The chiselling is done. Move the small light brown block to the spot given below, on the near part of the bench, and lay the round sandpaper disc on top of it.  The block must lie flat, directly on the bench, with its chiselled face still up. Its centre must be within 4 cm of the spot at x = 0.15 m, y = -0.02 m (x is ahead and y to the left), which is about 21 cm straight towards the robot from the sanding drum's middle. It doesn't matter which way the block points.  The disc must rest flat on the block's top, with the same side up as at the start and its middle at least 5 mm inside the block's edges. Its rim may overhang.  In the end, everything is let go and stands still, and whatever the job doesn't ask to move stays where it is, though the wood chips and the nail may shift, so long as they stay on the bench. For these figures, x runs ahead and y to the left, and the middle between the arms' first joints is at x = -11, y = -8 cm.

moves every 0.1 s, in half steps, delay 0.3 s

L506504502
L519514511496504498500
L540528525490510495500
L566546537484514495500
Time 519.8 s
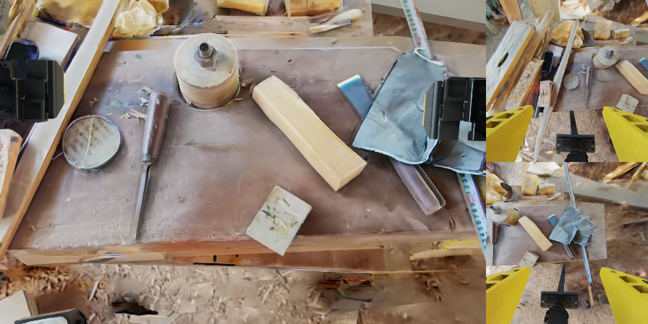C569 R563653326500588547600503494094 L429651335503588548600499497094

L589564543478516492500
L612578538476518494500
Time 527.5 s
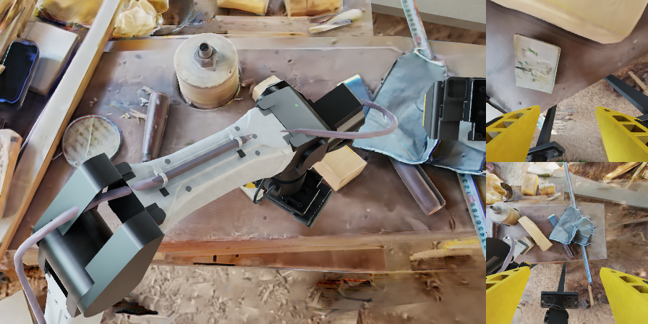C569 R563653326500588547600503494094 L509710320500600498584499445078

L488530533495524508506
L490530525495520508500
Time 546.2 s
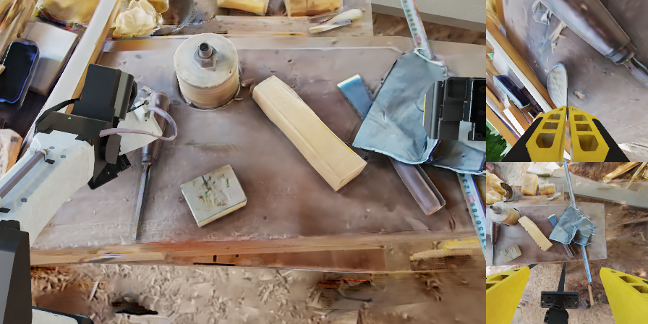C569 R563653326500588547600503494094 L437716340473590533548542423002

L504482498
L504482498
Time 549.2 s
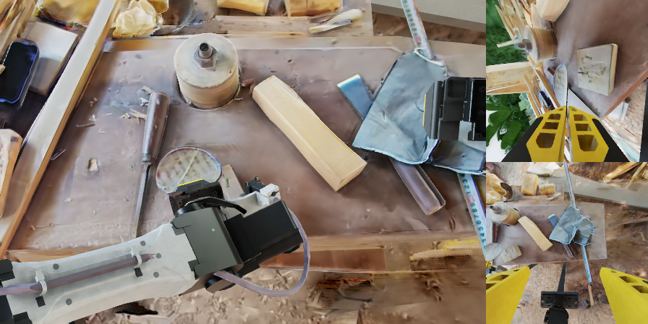C569 R563653326500588547600503494094 L479703318476568569520573435001

L506548494512496505500
L494548496507496509500
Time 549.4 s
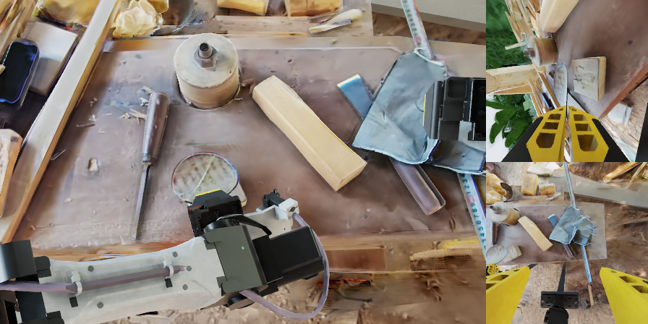C569 R563653326500588547600503494094 L484704316476565572519576438001

L484546499503496508500
L480544499503498510500
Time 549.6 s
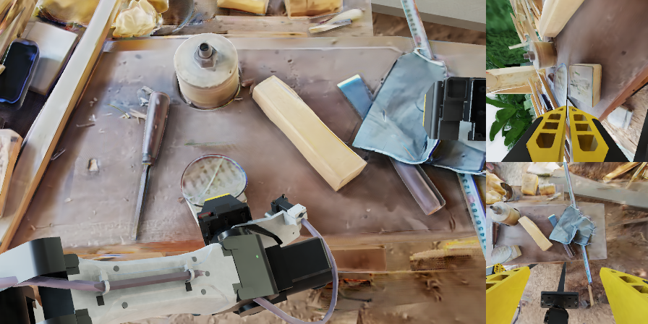C569 R563653326500588547600503494094 L487707316477563575521578441001

L476536498501498512500
L476536498501500512500
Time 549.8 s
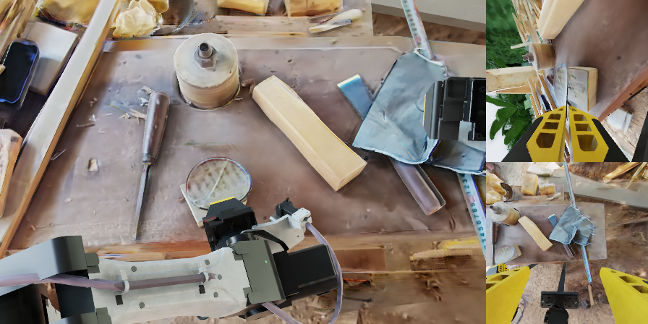C569 R563653326500588547600503494094 L489709315477562575522579442001

L478538498501500510500
L476540496501500512500
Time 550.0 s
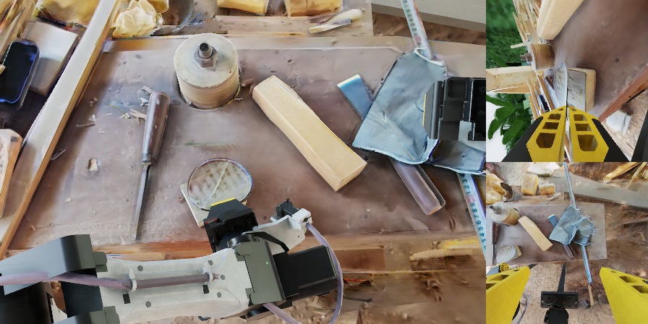C569 R563653326500588547600503494094 L489710316477561576522579443001

L474542496501500514500
L476536496501500514500
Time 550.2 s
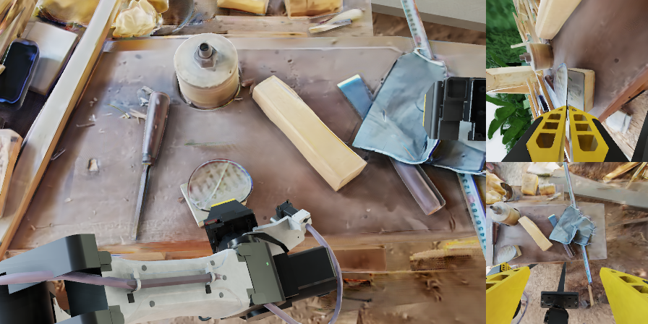C569 R563653326500588547600503494094 L489711316478561576523579443001

L476530496501500514500
L478524498501500512500
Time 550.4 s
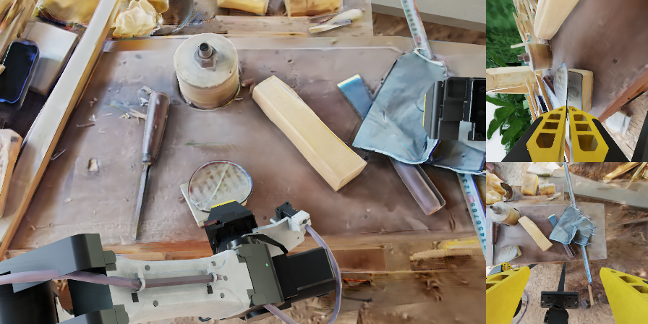C569 R563653326500588547600503494094 L489713316478561576523579443001

L478524498501498510500
L478524498499498510500
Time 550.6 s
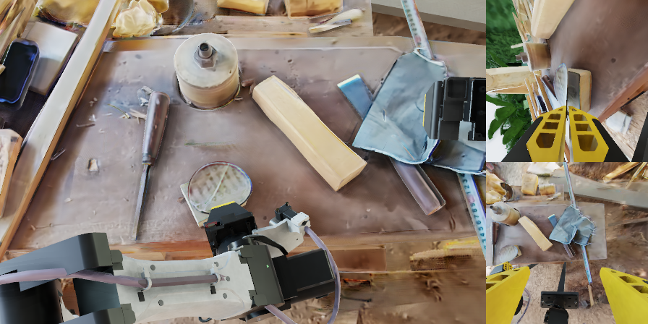C569 R563653326500588547600503494094 L489714316477561576522579443001

L476524498499498512500
L480518499499500510500
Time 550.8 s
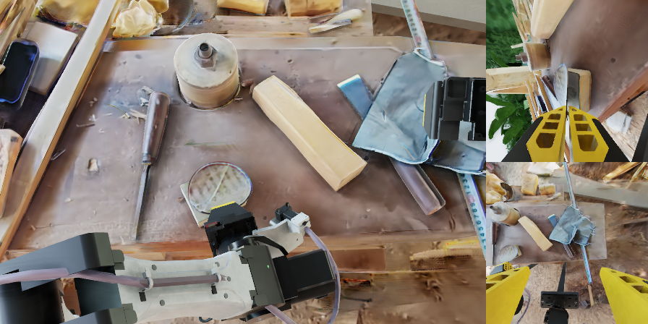C569 R563653326500588547600503494094 L489714316477561576522579443001

L488510499
L494504500
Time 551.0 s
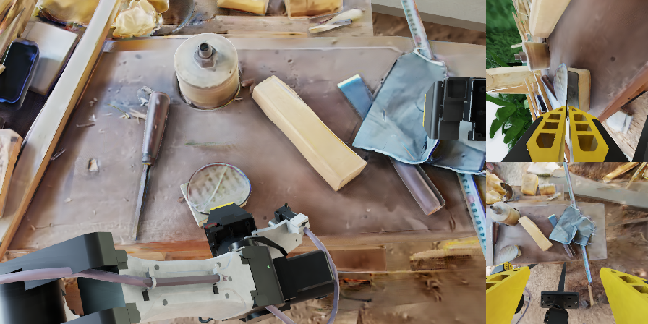C569 R563653326500588547600503494094 L488715315476561576521579443001

L496504500
L496502500
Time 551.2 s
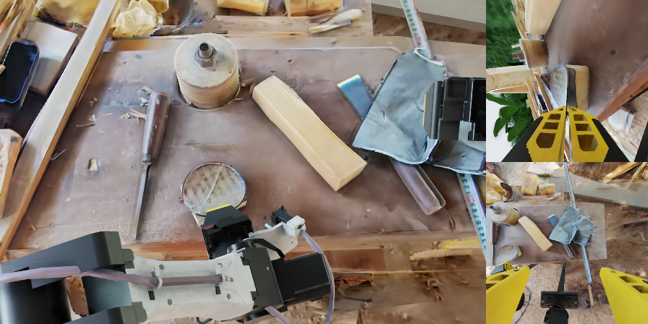C569 R563653326500588547600503494094 L487717315475560576519580443001

L498502498
hold
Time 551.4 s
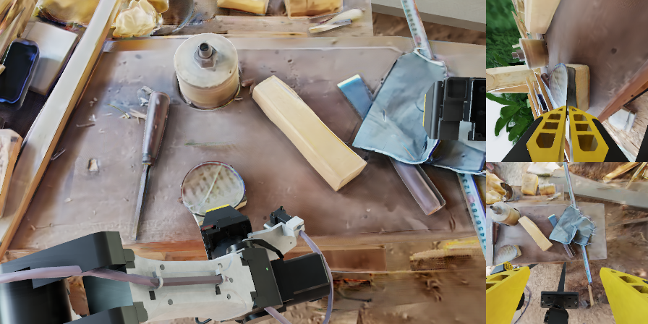C569 R563653326501588547600503494094 L486717315474560576519580443001

hold
hold
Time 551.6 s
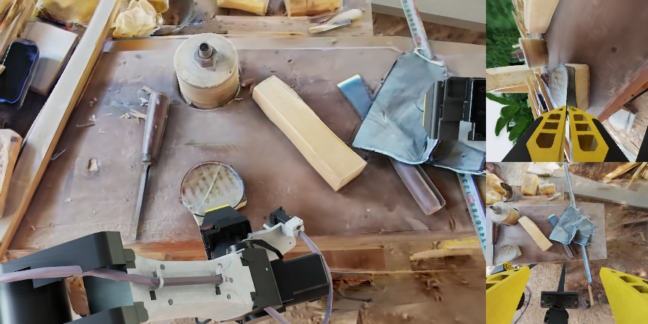C569 R563653326501588547600503494094 L486717315474560576518580443001

L500502500500500500522
L500502500500500500522
L500500500500500500513
hold
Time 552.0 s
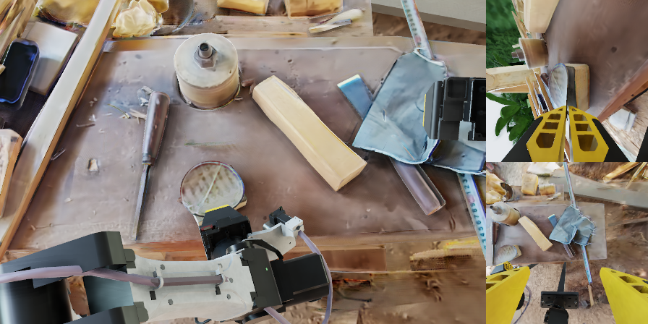C569 R563653326501588547600503494094 L486717315474560576518580443005

hold
hold
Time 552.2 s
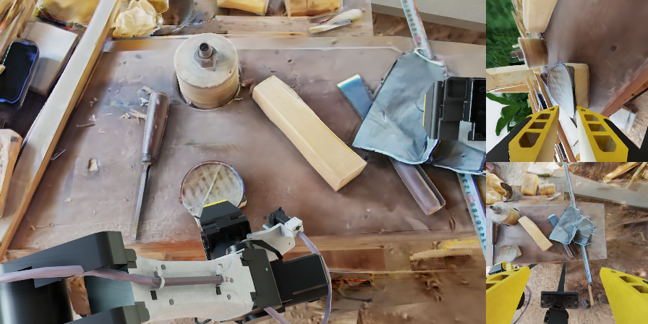C569 R563653326501588547600503494094 L486717315474560576518580443022

L505490486
L510480473
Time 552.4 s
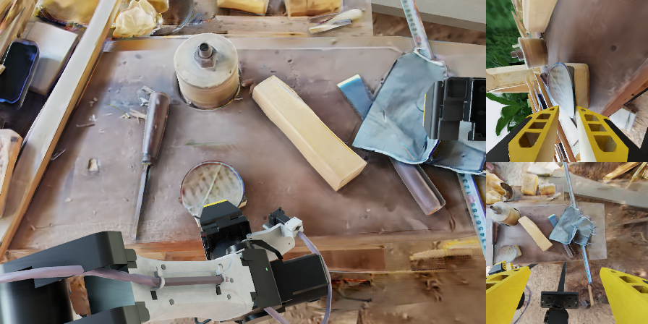C569 R563653326501588547600503494094 L486717315474560576518580443022

L516456469500498496514
L528434474503496488514
L531418482503496482527
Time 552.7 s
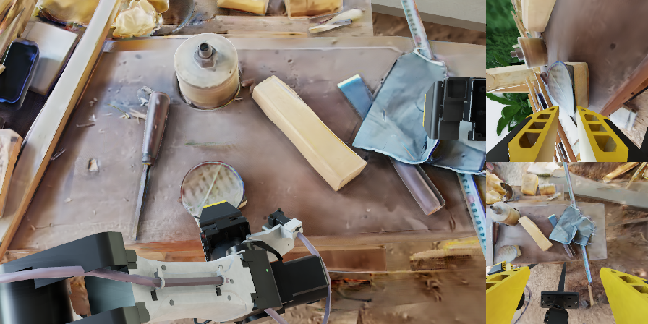C569 R563653326501588547600503494094 L485717314473559576516580443022

L531408486504496478521
L527428492504496478510
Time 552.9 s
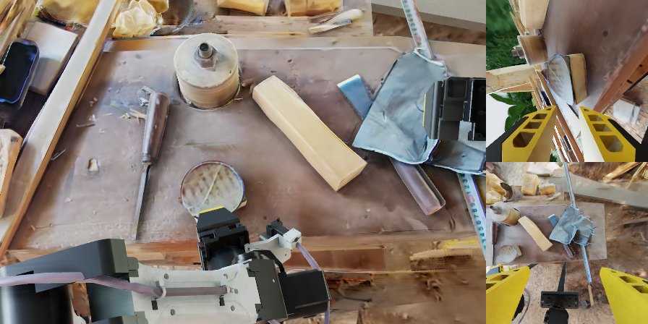C569 R563653326501588547600503494094 L484714311470558575511581442032

L524458496503498480500
L514478497501498486500
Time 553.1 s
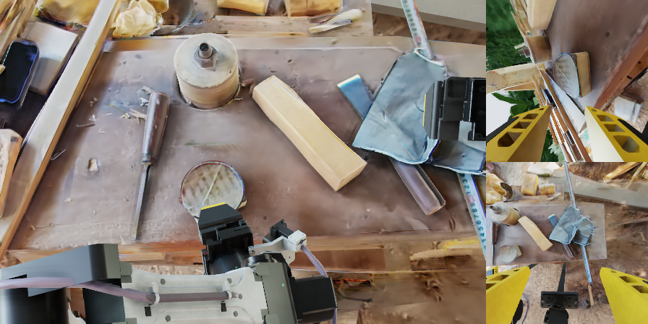C569 R563653326501588547600503494094 L485709309470558576511581442051

L512482499501498488500
L512482499501498488500
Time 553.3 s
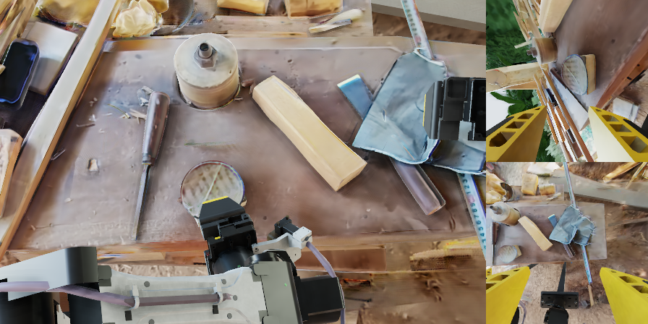C569 R563653326501588547600503494094 L486704309471558576514581443056

L512482499501498490500
L510482499501500490500
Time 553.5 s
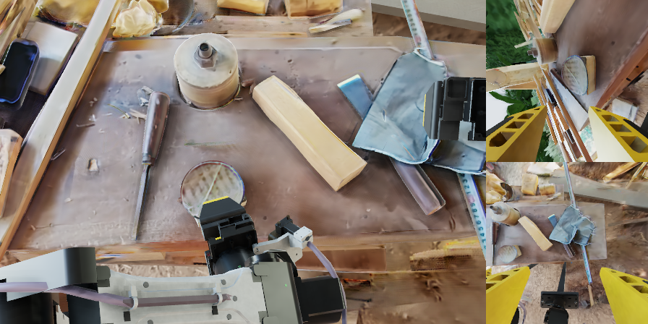C569 R563653326501588547600503494094 L487704309472558576515581443056

L508488499501500492500
L504494500
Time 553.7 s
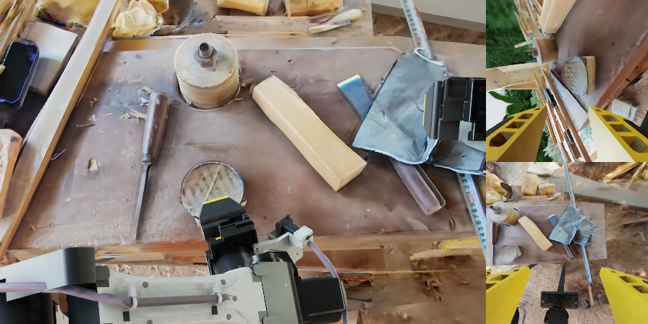C569 R563653326501588547600503494094 L487703309472559576516581443056

hold
hold
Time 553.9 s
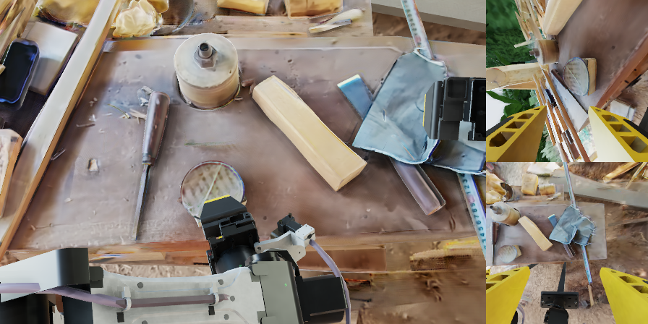C569 R563653326501588547600503494094 L488702309473559576518581444056

hold
hold
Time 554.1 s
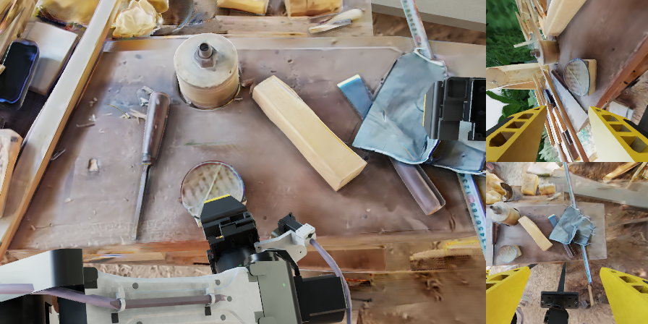C569 R563653326501588547600503494094 L488702309474559576519580444056

hold
hold
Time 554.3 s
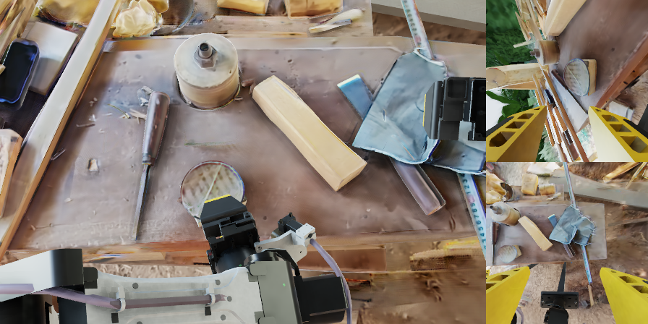C569 R563653326501588547600503494094 L488702309474560576519580444056

hold
hold
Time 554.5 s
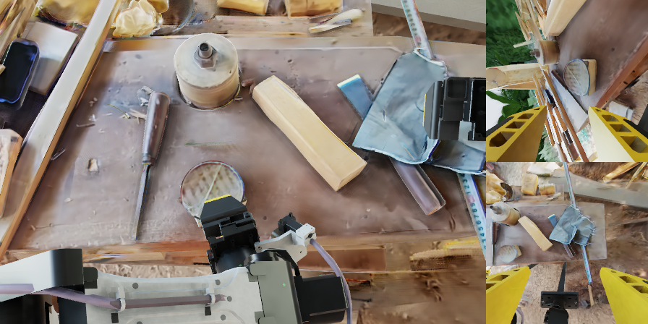C569 R563653326501588547600503494094 L488702309474560576519580444056

hold
hold
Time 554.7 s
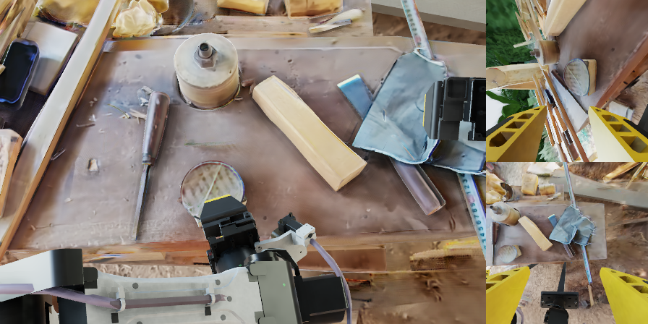C569 R563653326501588547600503494094 L488702309474560576519580444056

hold
hold
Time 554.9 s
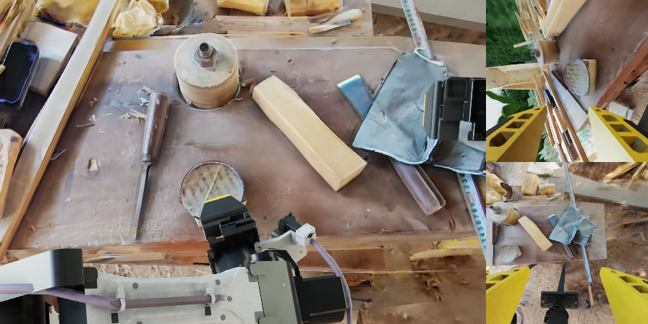C569 R563653326501588547600503494094 L488702309474560576519580444056

hold
hold
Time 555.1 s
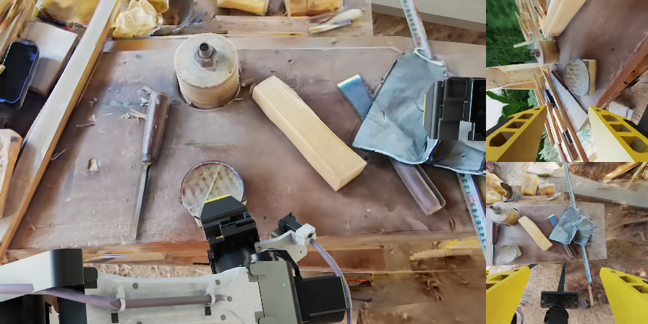C569 R563653326501588547600503494094 L488702309474560576519580444056

done
